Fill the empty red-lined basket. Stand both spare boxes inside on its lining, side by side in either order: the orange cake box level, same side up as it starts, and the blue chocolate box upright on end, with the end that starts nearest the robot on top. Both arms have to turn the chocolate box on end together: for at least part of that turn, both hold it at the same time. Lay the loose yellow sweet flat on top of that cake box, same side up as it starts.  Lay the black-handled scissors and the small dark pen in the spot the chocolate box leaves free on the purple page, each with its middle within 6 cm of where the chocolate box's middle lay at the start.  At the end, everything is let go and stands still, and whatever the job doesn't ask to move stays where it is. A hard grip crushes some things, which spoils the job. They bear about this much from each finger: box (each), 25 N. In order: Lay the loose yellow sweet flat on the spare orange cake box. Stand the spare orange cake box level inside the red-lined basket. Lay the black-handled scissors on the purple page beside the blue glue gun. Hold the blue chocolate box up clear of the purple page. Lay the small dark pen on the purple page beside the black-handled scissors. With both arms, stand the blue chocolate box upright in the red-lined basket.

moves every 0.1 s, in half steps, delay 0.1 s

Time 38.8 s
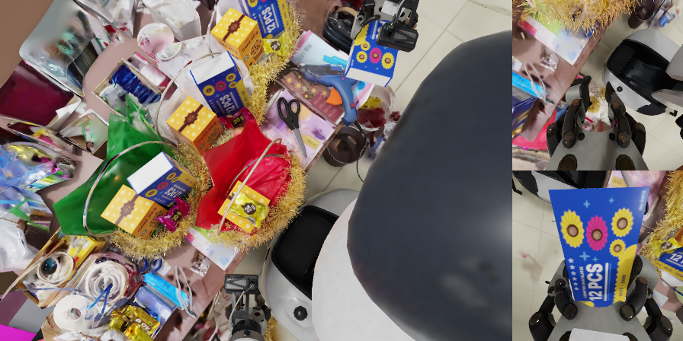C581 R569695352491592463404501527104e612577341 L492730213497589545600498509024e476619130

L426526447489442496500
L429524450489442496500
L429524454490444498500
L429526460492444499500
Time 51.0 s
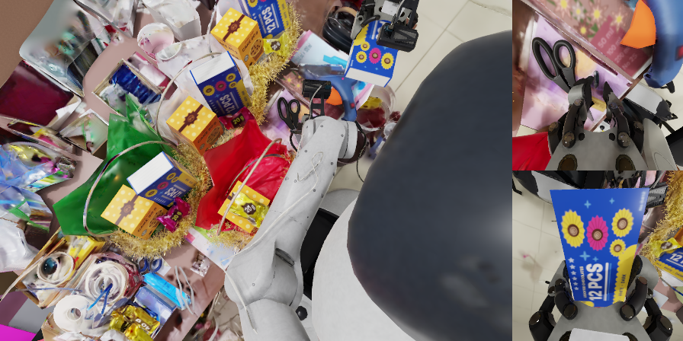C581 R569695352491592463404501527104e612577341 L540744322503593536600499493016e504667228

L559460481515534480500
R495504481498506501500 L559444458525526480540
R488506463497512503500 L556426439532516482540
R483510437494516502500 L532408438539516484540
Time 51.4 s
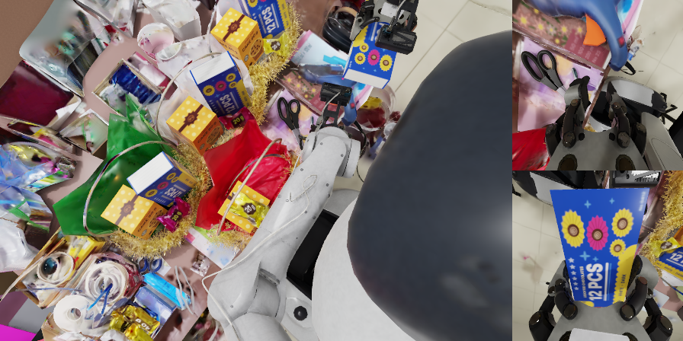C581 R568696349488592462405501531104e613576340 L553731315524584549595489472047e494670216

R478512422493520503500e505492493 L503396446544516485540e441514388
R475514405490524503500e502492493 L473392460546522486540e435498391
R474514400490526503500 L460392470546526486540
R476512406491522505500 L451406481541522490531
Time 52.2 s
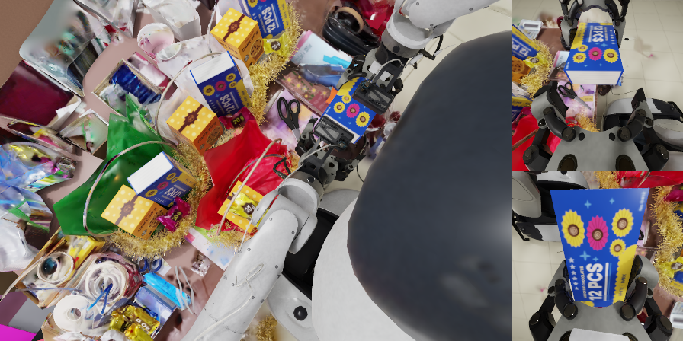C581 R558701320472588460418501558104e615576339 L546695303553543573581498442119e474666187

R500500490e490496503 L491490502e502502493
L497496503e506506495
hold
hold
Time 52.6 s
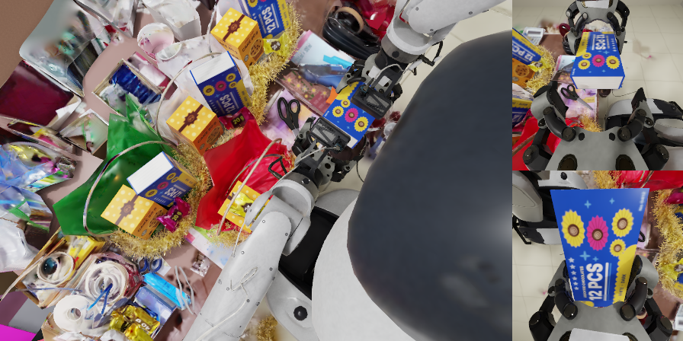C581 R558701319472587459419501558104e615576340 L545694303554542573581499441119e474666186

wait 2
L503502507499502498500
L509504514497504497500
L511506520
L512504521
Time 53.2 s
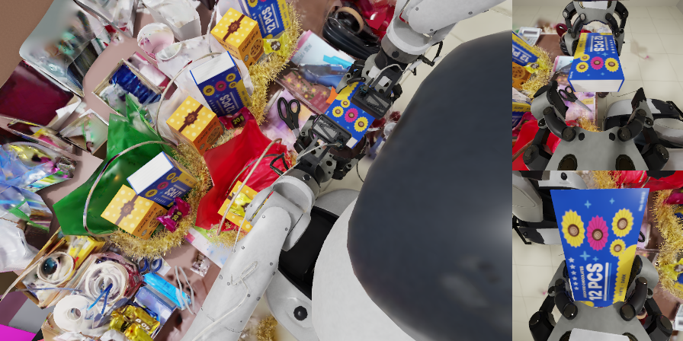C581 R558701319472587459419501558104e615576340 L547694306556542572580497440119e475666188

L515506521
L515506521
L512506518
L510506515
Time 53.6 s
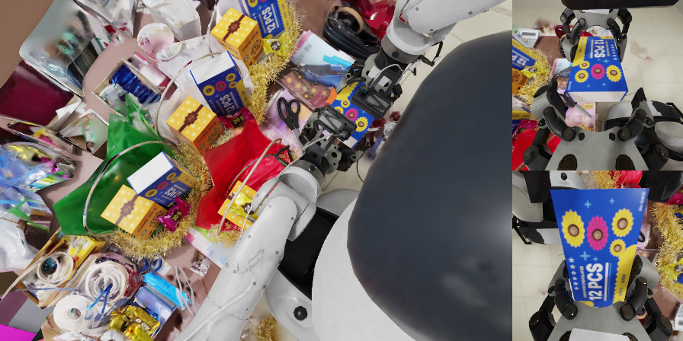C581 R558701319472587459419501558104e615576340 L550695309556542572580497440119e477668192

L503504507498500501494
L500502503498500501494
L498500501500500500487
L500500500500500500487
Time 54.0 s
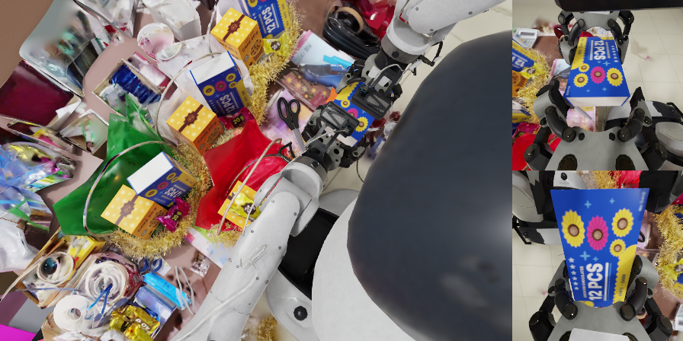C581 R558701319472587459419501558104e615576340 L550696311556543571580497439111e478668194

L500500500500500500487
L502500499500500500487
L502500499500500500487
L502500499500500500487
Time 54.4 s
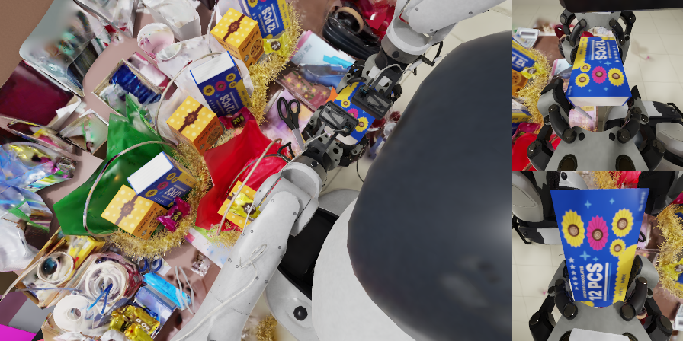C581 R558701319472587459419502558104e615576340 L550696311555543572580497440104e478668194

L502500499500500500494
L502500499500500500494
L502500499500502500494
L502500499500502500504
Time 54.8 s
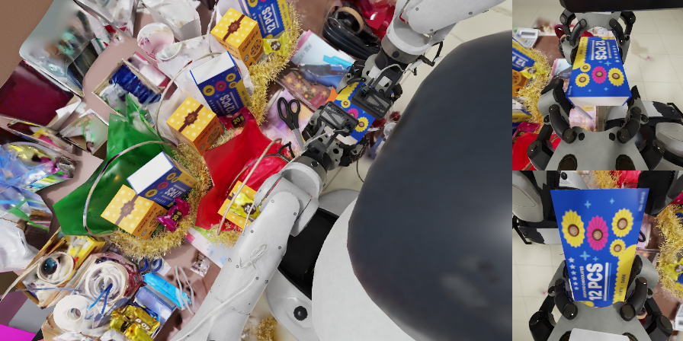C581 R558701319472587459419502558104e615577340 L550696311556543571580498439104e477667194

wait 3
R496498495498502504500 L497496497497502503500
R492496491495504509500 L494492492493504508500
R486494483491506515500 L489486486490506513500
R481492477487508518500 L486480483488510517500
R476488470483512524500 L481474479485512523500
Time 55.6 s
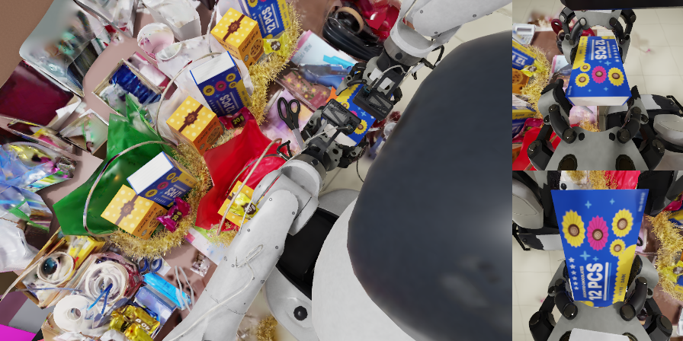C581 R556700315463581455421498561104e617578340 L548694308555552565577500436104e474664197

R474486465479516528500 L478468476481514528500
R472484459475518533500 L479462471477518532500
R468484454473520537500 L478458469475520536500
R465482451472520538500e518560522 L479456471476522537500
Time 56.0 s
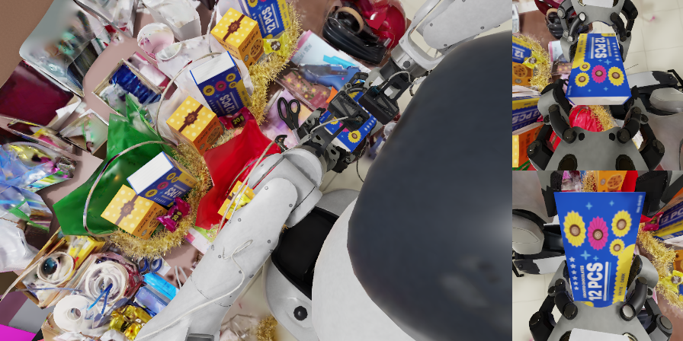C581 R550696307440562449430492571103e622586342 L543688302546575547568504427104e468655207

R466482448469520538504e516572523 L482456471476522537500e487430580
R467484447469520538500 L488458469473522537500
R467482447469522538500 L489460470473522537500
R466482448469522538500 L490462472473522537500e507398582
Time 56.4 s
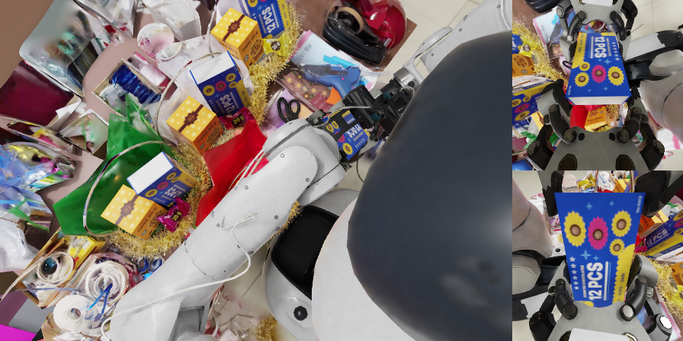C581 R543692297419531449444490582103e627603344 L538681294527593524555505417104e467638222

R467482450469520538500 L493466472475520536500e506356577
R469484455472520535500 L491472473476518534500
R470484460475518530500 L490478478480516532500
R475488466479514525500 L492484481483514527500e533390538
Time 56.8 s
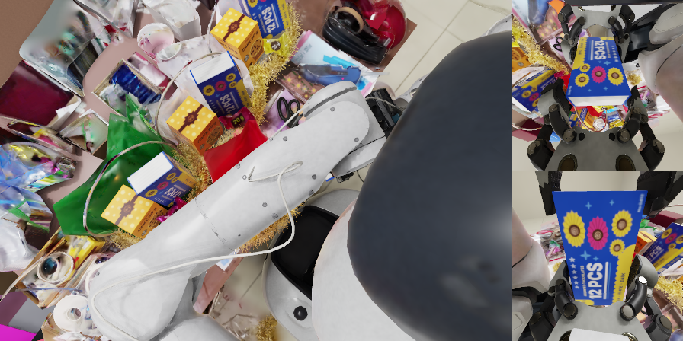C581 R538688288410500457457494590103e633623342 L536676288506600504543501410104e470616235

R480490472484512521500 L495486484486512521500e535404528
R486492480487510516500 L496490488490508516500
R490494485490506510500 L498494491492506512500
R494498492494504505500 L502496496497502505500e516470507
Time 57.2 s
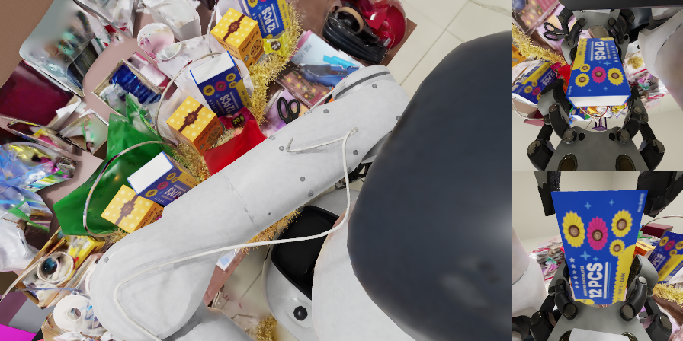C581 R535686284408486464464498593103e636635337 L535674285494600496536498407104e475601240

R497498497e510510487 Le507478502
Re508504491
hold
hold
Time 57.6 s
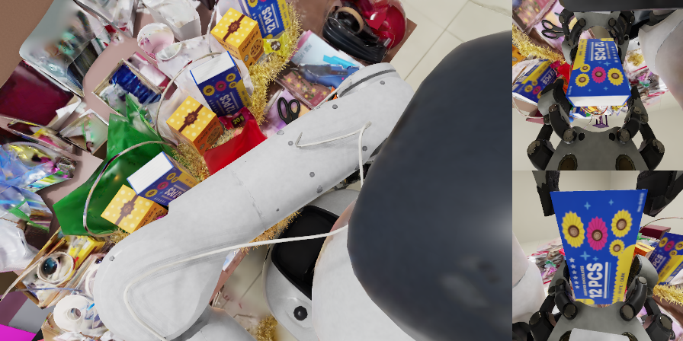C581 R535686284408485465465498594103e637638336 L535674285493600495536498407104e476598240

hold
hold
hold
R499500498500500500519
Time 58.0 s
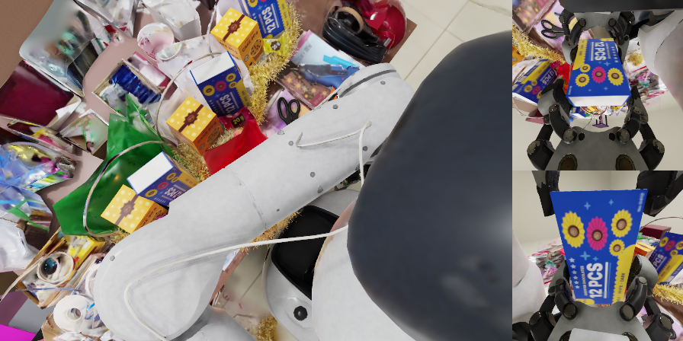C581 R535686283408485465465498594103e637638336 L535674285493600495536498407104e476598240

R499500498500500500519
R502502499500498500512
R502504499 L497500503
L497500503
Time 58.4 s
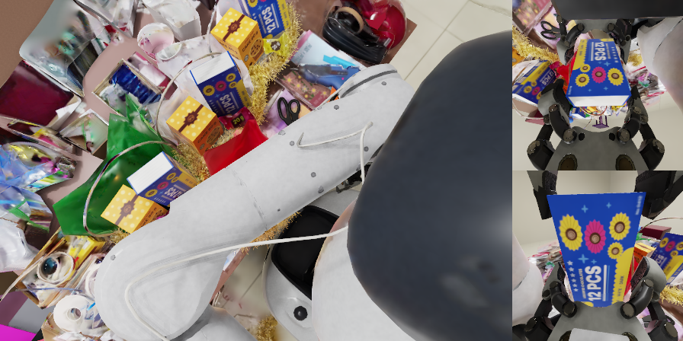C581 R534685283408484465465499594120e637637336 L536674285493600495536498407104e476598240

L497500503
hold
R521508506504500492500
R540514514507500484500
R559518535510498474500 Le510460497
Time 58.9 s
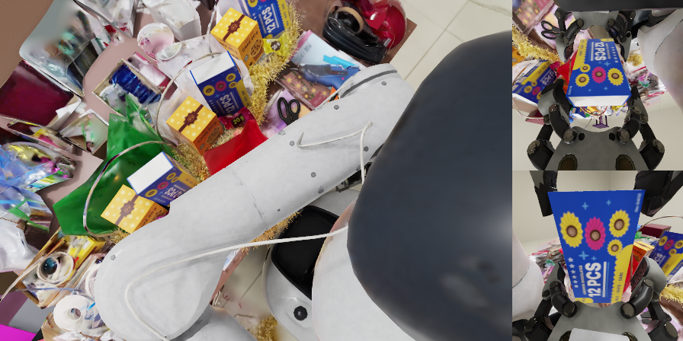C581 R538687285407490465465498594120e635631338 L535674285493600495536498407104e477597240

R567518554512496467500 Le515448496
R554510583513488469500 L486504501501510504500
R536498605514482473500 L489512496498520501500
R524492619517482476500e416376529 L484520493497532500500e505466491
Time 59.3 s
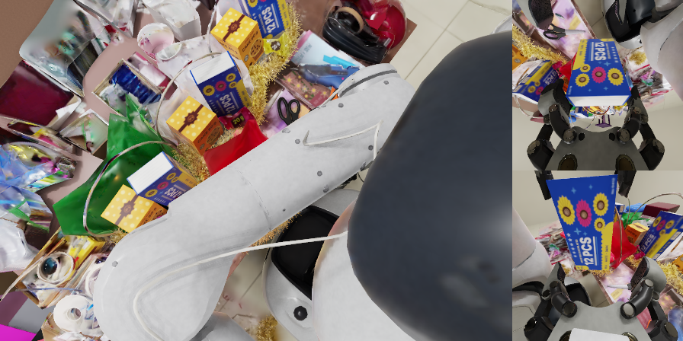C581 R548689300410511459459500591120e627610346 L534675286491600496529499404104e477593240

R521492622517482476500e410392519 L478526492497540500500e503460487
R524496612514480473500 L462528492498546504500
R523494615514482476500 L463532489497552503500
R517494604513486482500 L466532484497552503500
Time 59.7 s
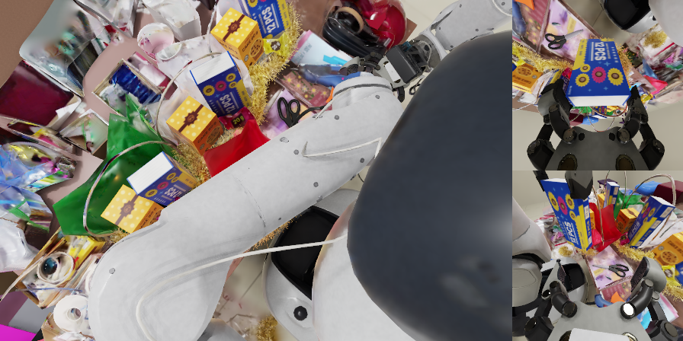C581 R552687324419530450448501585120e614592348 L528680286488599500493499400104e475592237

R513494592513488484500 L467530478497552503500e478504482
R512494565508490488500 L469524471497552505500e477500478
R508496548507494489500 L467516465498550510500
R505500522503496495500 L468518470498540507500
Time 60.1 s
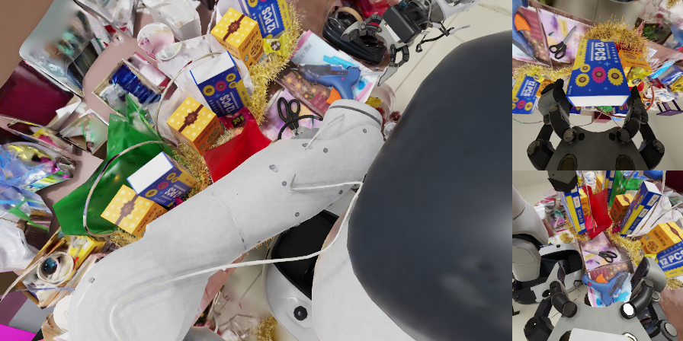C581 R554686338425540447442501582120e609587347 L521685283483598508454500411104e471593234

R501500507 L468522477495530504500
L460520486495516507500e519438492
Re520502496 L464518493494502505500
Re520502496 L481510489494498502500
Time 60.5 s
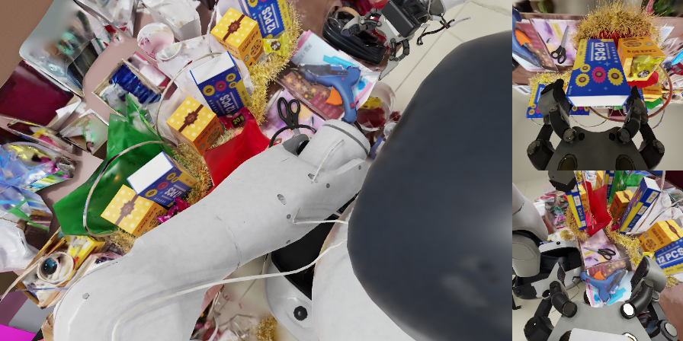C581 R555686339427541446441501581120e609586347 L516689283482598512442499419104e471588232

R498498501 L493504488494498499500
R501500502 L497502484493498498500
L497502484492498499500e508482501
L496500485493498501500e510480500
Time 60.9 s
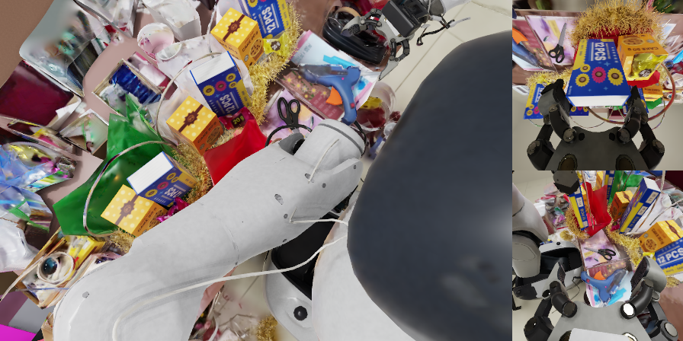C581 R554686339426541446442500581120e610587347 L516690283483598511442499418104e471588232

L493498488
L495500491
L499500493
L499500496
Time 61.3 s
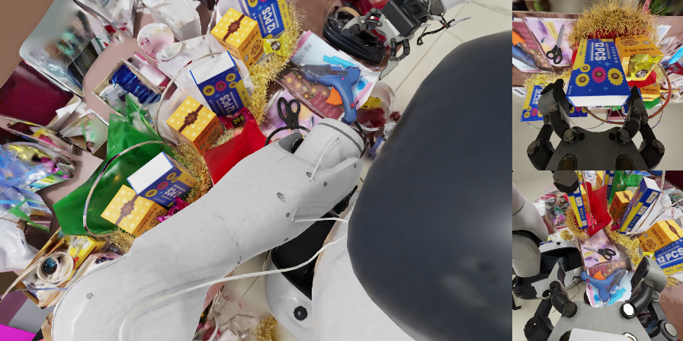C581 R554686339426541446441500581120e610587347 L515690282482598510443497418104e472587232

hold
hold
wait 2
L504502499504500499500
L507504497506498498500
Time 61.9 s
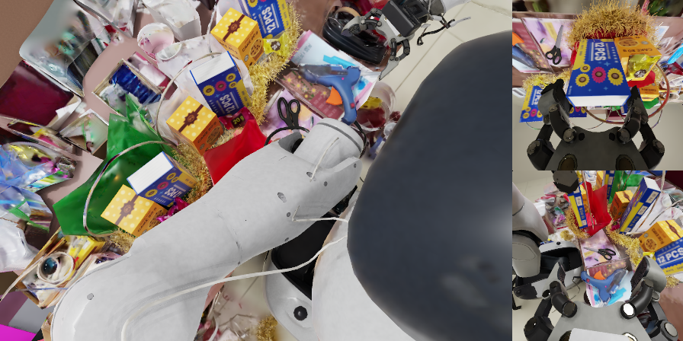C581 R554686339426541446441500581120e611587347 L515690281482598510443498418104e473585232

L505506496e521470504
L500506500e529462507
L491506502
L494506502
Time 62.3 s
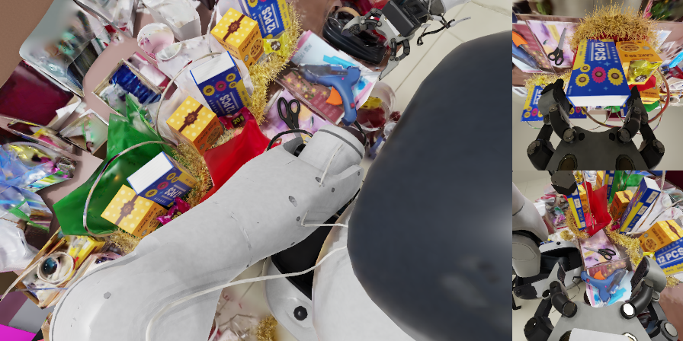C581 R554686339426541446441500581120e611587347 L516691281483598511443500418104e476581233

L497508503e525476508
L500500500
L500500500500500500500
hold
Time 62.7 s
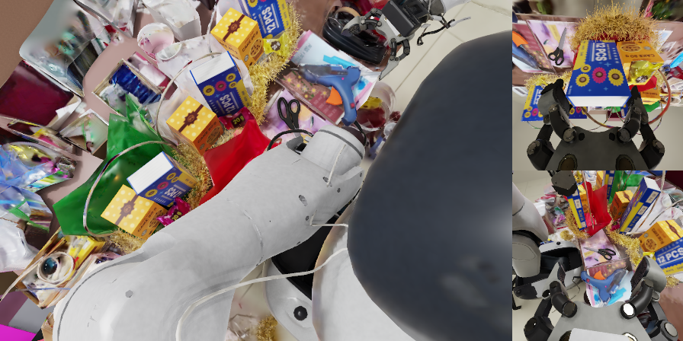C581 R554686339426541446441500581120e611587347 L516691281483598511443500418104e478579233

hold
hold
L503502500500500500514
L500502500500500500514
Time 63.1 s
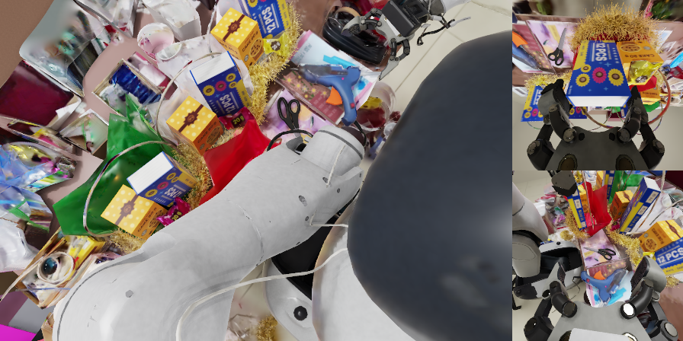C581 R554686339426541446441500581120e611587347 L516691281483598511443500418106e478579233

L500500500500500500510
hold
hold
hold
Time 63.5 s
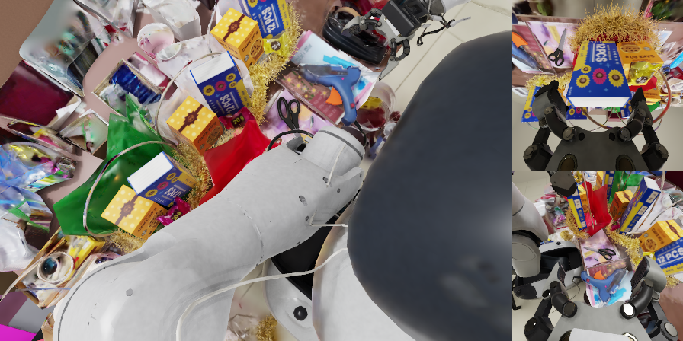C581 R554686339426541446441500581120e611587347 L517692281484598511443500418117e478578233

hold
L502480499
L503460497
L504440499
L504430499e529432466
L501440502e537432470
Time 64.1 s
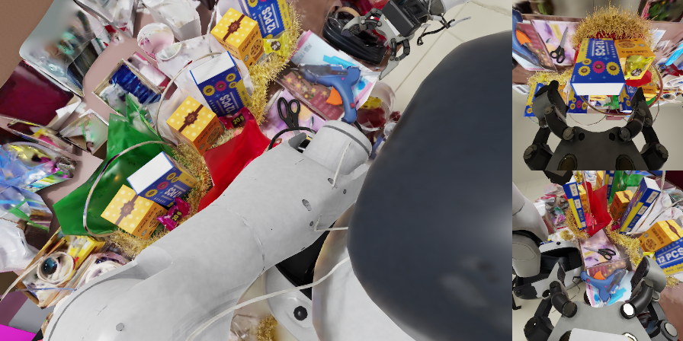C581 R554686339426541446441500581120e611587347 L518681280485598510444500417117e480572229

L495452504
L497476500
L500492500
hold
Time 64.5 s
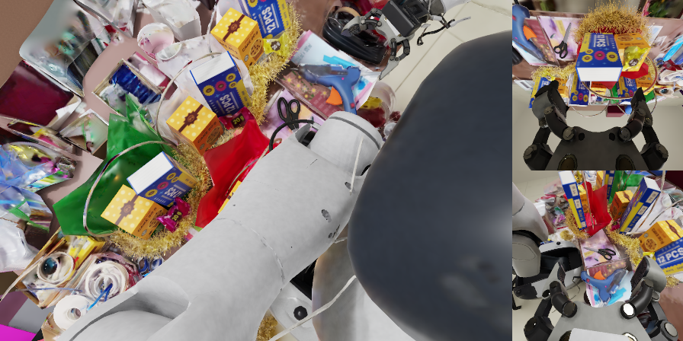C581 R554686339426541446441500581120e611587347 L517675281484598512444500417117e483565226

Le509492498
Le509492498
hold
hold
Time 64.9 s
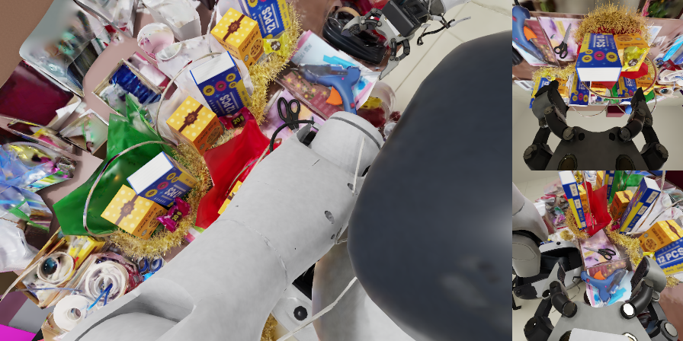C581 R554686339426541446441500581120e611587347 L517675280484598511443500418117e484564226

hold
hold
hold
hold
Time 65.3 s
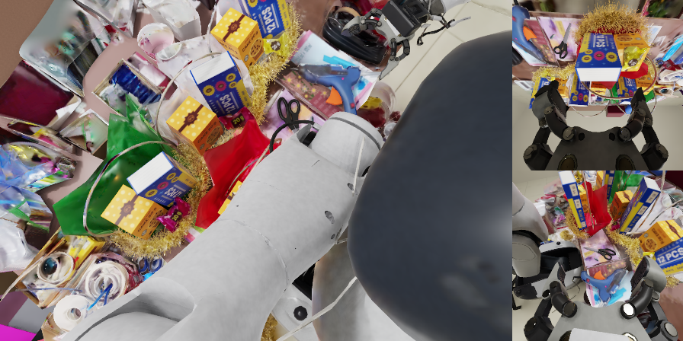C581 R554686339426541446441500581120e611587347 L517675280484598511443500418117e484564226

hold
hold
hold
hold
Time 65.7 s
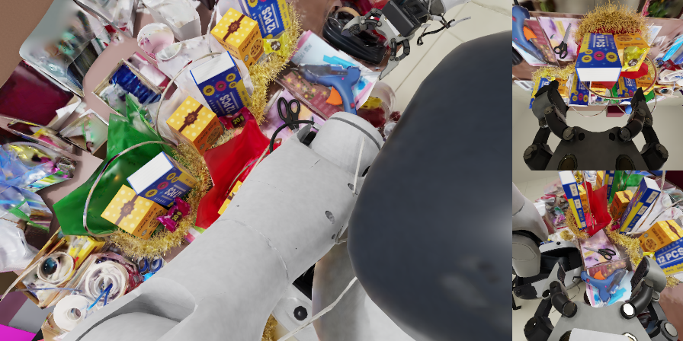C581 R554686339426541446441500581120e611587347 L517675280484598511443500418117e484564226

hold
hold
hold
hold
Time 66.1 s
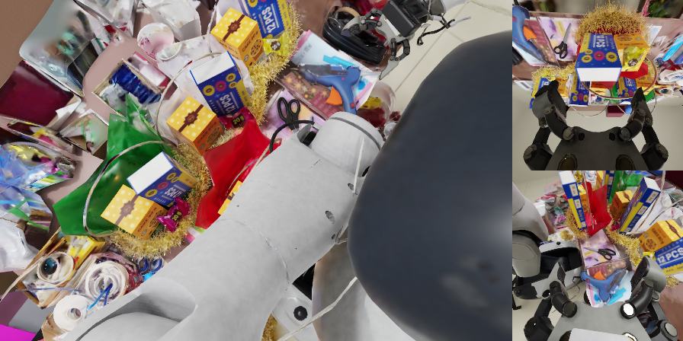C581 R554686339426541446441500581120e611587347 L517675280484598511443500418117e484564226

done
